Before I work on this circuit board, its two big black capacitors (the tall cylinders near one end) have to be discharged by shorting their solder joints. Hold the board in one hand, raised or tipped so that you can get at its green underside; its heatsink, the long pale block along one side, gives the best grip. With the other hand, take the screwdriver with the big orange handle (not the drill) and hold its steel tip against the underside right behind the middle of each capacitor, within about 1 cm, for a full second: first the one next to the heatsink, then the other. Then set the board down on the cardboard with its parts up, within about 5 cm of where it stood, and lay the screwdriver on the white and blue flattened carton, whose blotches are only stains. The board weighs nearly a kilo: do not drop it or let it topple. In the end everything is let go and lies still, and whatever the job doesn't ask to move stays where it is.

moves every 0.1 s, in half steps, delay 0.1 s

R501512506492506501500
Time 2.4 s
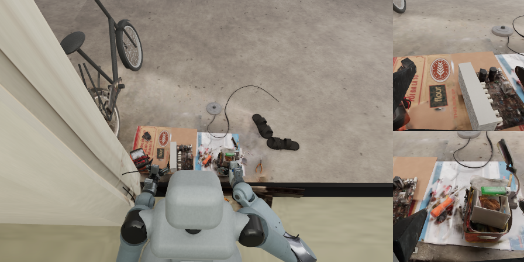C557 R557800385490559580599502511101e620763254 L453797391517525595599500483101e424776230

R502522514482514504500
R493526529477518507491e480552589
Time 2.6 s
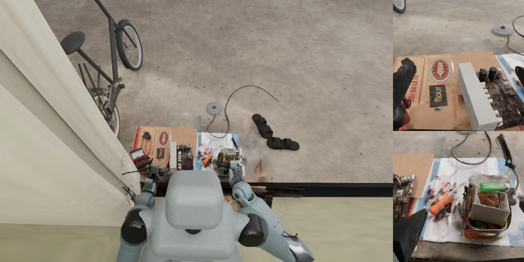C557 R558802386492563578600503508101e618766256 L453797391517525595599500483101e424776230

R486526538475520509491e498532625
R475526549477520507489
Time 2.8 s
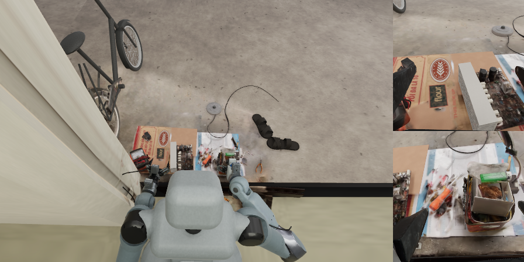C557 R556805388495570571600507500097e615772265 L453797391517525595599500483101e424776230

R464528556477522509494
R472518537485512506500e476518589
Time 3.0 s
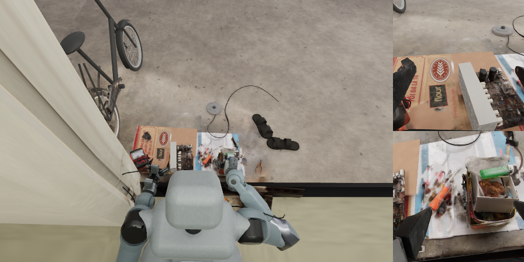C557 R554808392499576565599509491091e612776277 L453797391517525595599500483101e424776230

R474516537488510503494e485504580
R466524542486514504495
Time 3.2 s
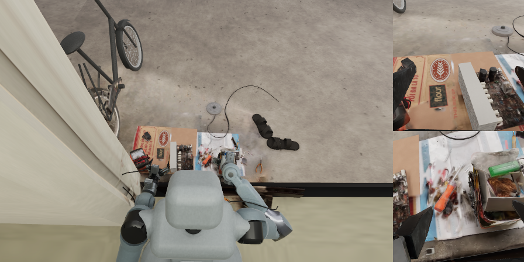C557 R551810396499579561599511487089e608779287 L453797391517525595599500483101e424776230

R453528548485516508500
R457534545487518506494e457504585
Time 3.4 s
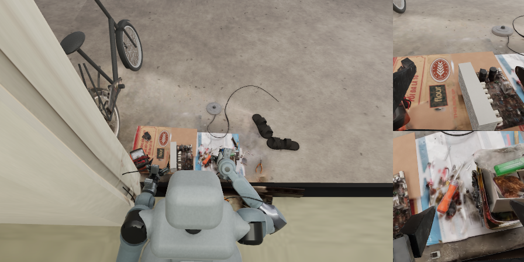C557 R548812399501582558598511483085e605781293 L453797391517525595599500483101e424776230

R459538547489518505494e469492584
R461540547488516503500
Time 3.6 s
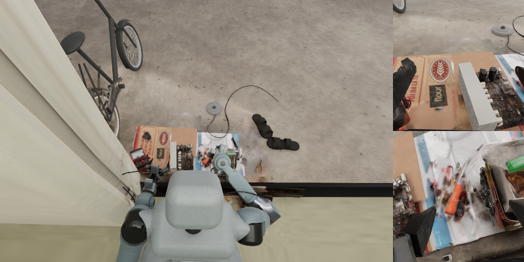C557 R542816404502585553596514474082e598782303 L453797391517525595599500483101e424776230

R475526529492510501500
R483532526496514498495e496476553
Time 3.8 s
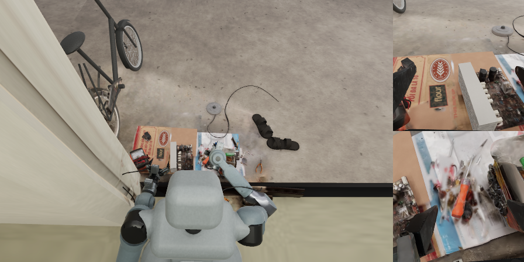C557 R538819408504587549594514469080e596781311 L453797391517525595599500483101e424776230

R479548531496520496495e476486553
R474560535494520497500
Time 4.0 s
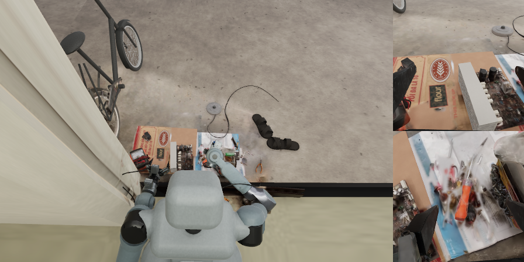C557 R536822411507587548592513463077e594779316 L453797391517525595599500483101e424776230

R484538522494512499500
R498542516496514496495
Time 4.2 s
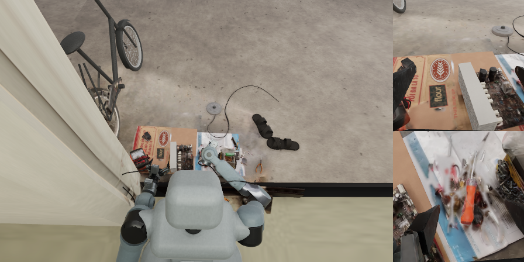C557 R533827414510588546590512457075e590779320 L453797391517525595599500483101e424776230

R498550520497518494495e469498526
R492558515497518494500e469496530
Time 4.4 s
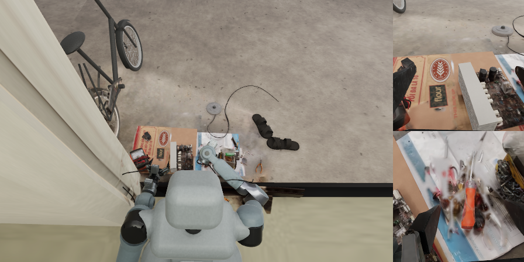C557 R533831416514589544587510452073e587780321 L453797391517525595599500483101e424776230

R498546516497514494500
R501536510497512494495
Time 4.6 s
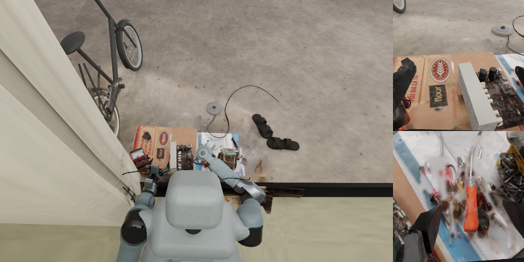C557 R532837417518589542584508447071e584780324 L453797391517525595599500483101e424776230

R505528508500510496495
R504524504500508496500e498490516
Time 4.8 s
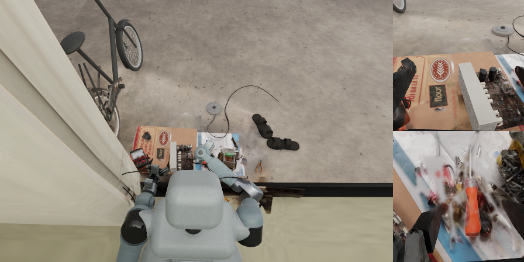C557 R532840418521589541582507443068e581780325 L453797391517525595599500483101e424776230

R502520504500506498500e502486520
R505516506500504498500
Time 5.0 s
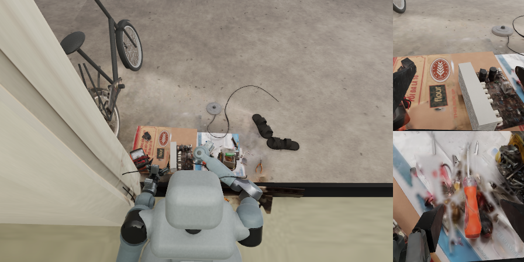C557 R532842419523588541581506441067e581779327 L453797391517525595599500483101e424776230

R507516505500506496500
R502516504500506496500
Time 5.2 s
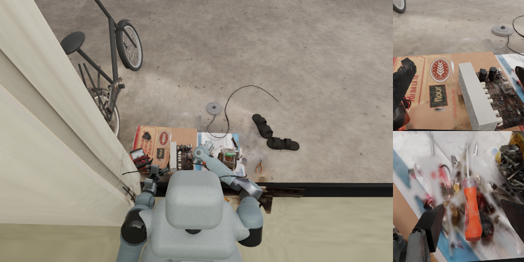C557 R533844419524588540580505440067e580778328 L453797391517525595599500483101e424776230

R498514504e500488516
R504510502e508484519
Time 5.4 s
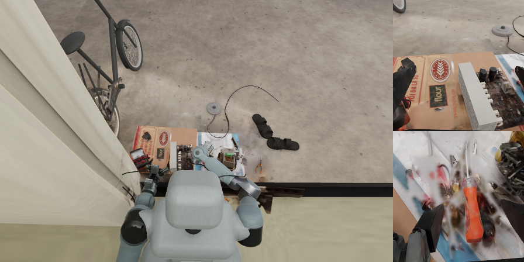C557 R533846419526588539579505438067e579778329 L453797391517525595599500483101e424776230

R506502503
hold
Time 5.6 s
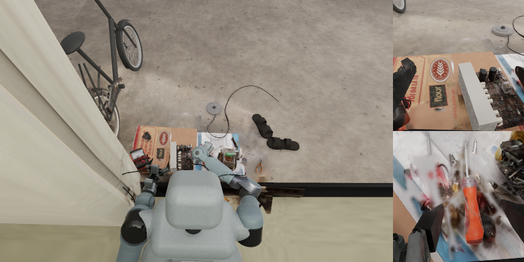C557 R533846419526588539579504438067e580777330 L453797391517525595599500483101e424776230

hold
hold
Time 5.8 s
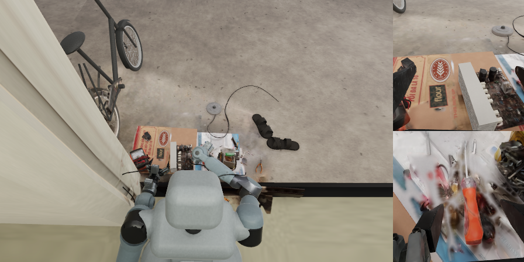C557 R533846419526588539579504438067e580777330 L453797391517525595599500483101e425776230

L510524517492496501500
L520546534484492502500
L519532528490494499500e493528543
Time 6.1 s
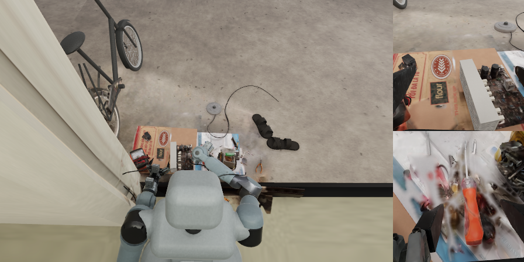C557 R533846420526588539578504438067e580777330 L454800393514530594599500485101e425778232

L519532528490494499493e487526546
L524550534482494502493
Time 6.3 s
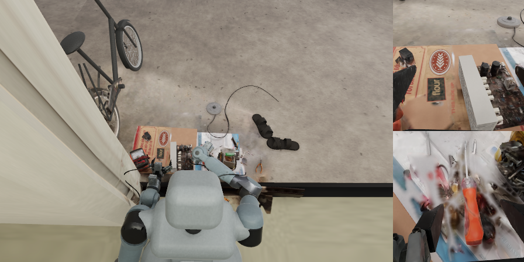C557 R533846420526588539578504438067e580777330 L456804396512533594599500488101e426782237

L533554539482492500495
L527552541484490500495
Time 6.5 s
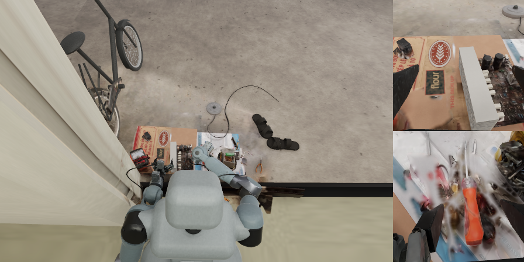C557 R533846420526588539578504438067e580777330 L458809399509540591600500491096e428785243

L529558539482492500500e505532576
L527558541482492500500e495528581
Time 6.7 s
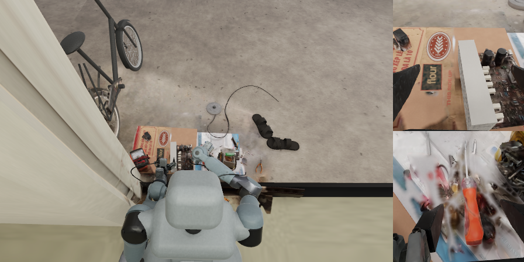C557 R533846420526588539578504438067e580777330 L460815403505546589600499495094e431789249

L517534526490496503500
L517534524490496501500
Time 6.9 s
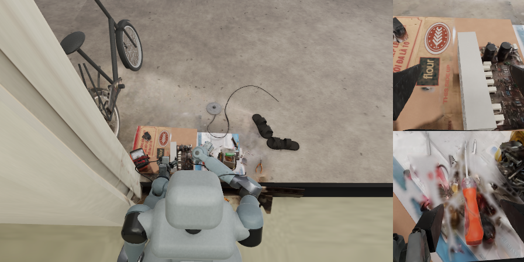C557 R533846420526588539578504438067e580777330 L462820407503550586600499497092e431792256

L517546528486494502500e505516560
L518546532486494500500e495514567
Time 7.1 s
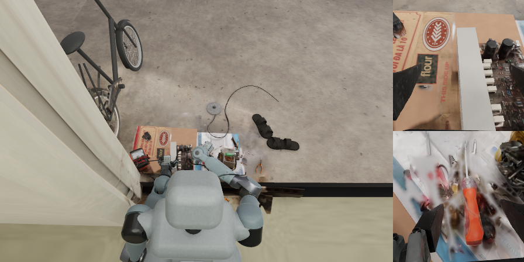C557 R533846420526588539578504438067e580777330 L464824409501554584600499499092e432793261

L513538527490496501500
L509530523492496501493
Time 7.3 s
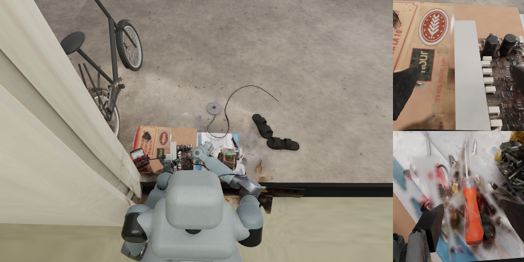C557 R533846420526588539578504438067e580777330 L465828412499558582600499502092e432795267

L510526517494498501493e486502538
L506520515496498500495e470498538
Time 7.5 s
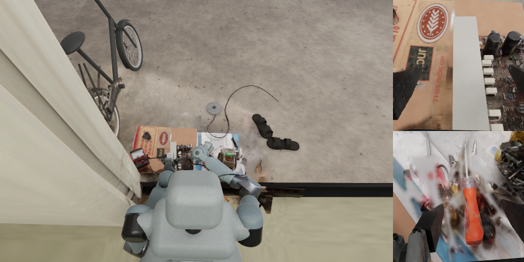C557 R533846420526588539578504438067e580777330 L466831414498560580600499503089e433796270

L501516512
L505512509496500500500
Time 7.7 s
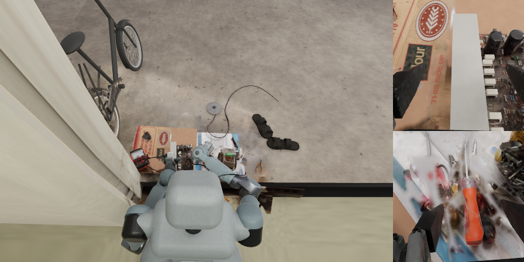C557 R533846420526588539578504438067e580777330 L466833415497561579600500504086e431795274

L501514508e477496529
L503512512498498500500e468494534
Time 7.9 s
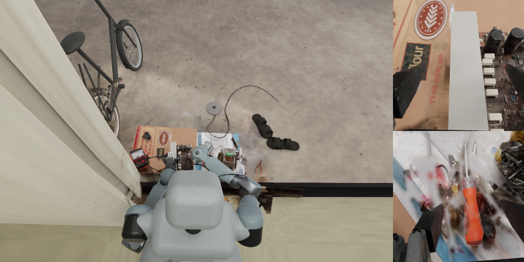C557 R533846420526588539578504438067e580777330 L467834416497562578600500504086e430795275

L499512510496498502500
L505508508
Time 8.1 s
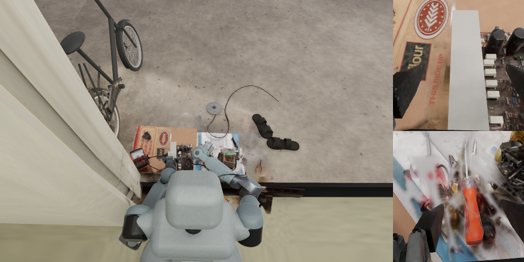C557 R533846420526588539578504438067e580777330 L467835417496563578600500505086e427795278

L502504504e482496516
Le479494512
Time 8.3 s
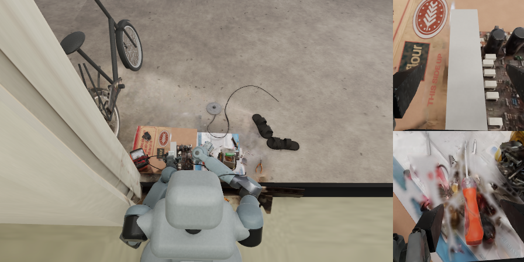C557 R533846420526588539578504438067e580777330 L467836417496563577600500505086e427795280

hold
hold
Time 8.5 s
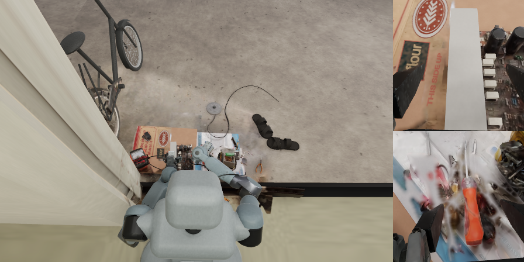C557 R533846420526588539578504438067e580777330 L467836418496563577600500505086e425794281

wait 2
R502516504500502500495
R507532507500502500495
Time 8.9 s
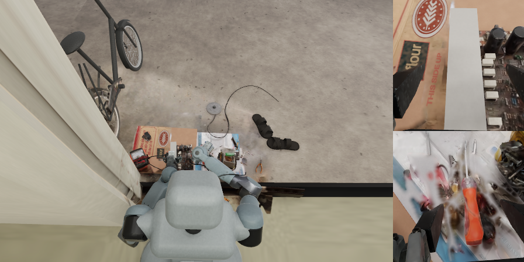C557 R533847420526588539578504438066e580777330 L467836418496563577600500505086e425794281

R507544505500500498493
R506550503498500498495
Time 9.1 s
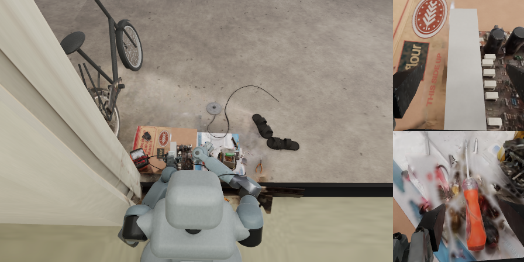C557 R534850421526588540578505438062e580777330 L467836418496563577600500505086e425794281

R504548500498500500493e499496506
R506542499500500500495e503494508
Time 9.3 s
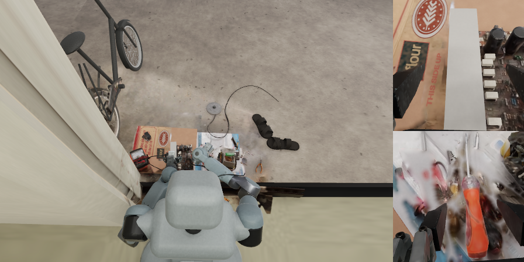C557 R534855421526588539578505438058e579777330 L467836418496563577600500505086e425794281

R506530501500500498493
R504526500500500498495
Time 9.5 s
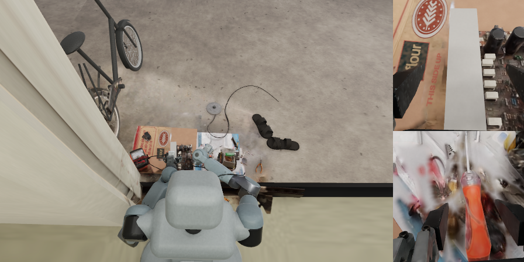C557 R534859421526588539578504438055e579777331 L467836418496563577600500505086e425794281

R498514500500500500460
R500504498500500500460
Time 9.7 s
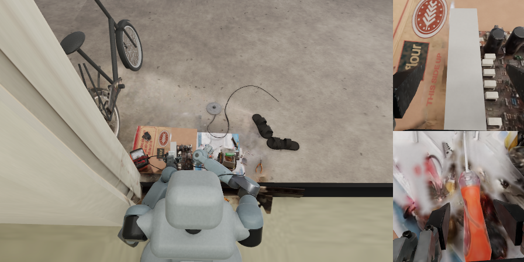C557 R535861421527588539578504438046e578777331 L467836418496563577600500505086e425794281

R500500498500500500460
R498500498500500500475
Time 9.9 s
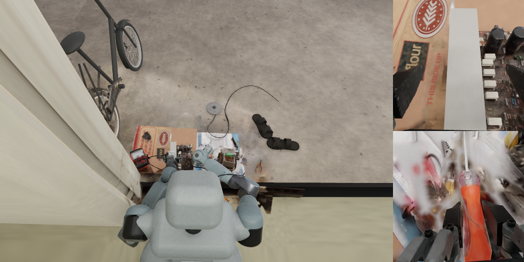C557 R535861421527588539578504438026e578777331 L467836418496563577600500505086e425794281

R498500498500500500475
R500500498500500500475
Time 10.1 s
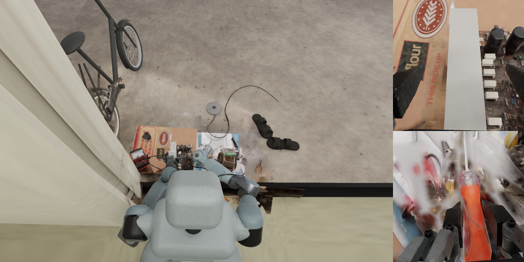C557 R535861421527588539578504438026e578777331 L467836418496563577600500505086e425794281

R498476498
R496450496
R492424501500492500490e532474517
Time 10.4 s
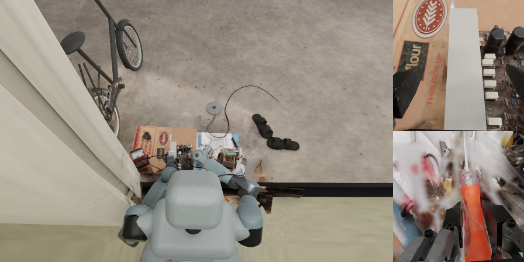C557 R535859420527588538578503437026e579776331 L467836418496563577600500505086e425794281

R488412501502486502490e540468518
R492440505504490500490
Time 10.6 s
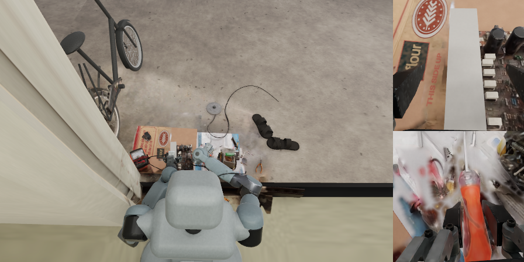C557 R534851420526588539579503439026e582774332 L467836418496563577600500505086e425794281

R492478501
hold
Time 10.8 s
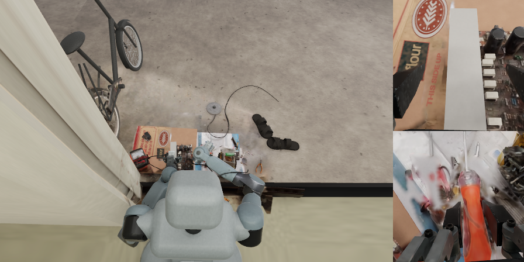C557 R534846420525588541581504441026e584772333 L467836418496563577600500505086e425794281

hold
hold
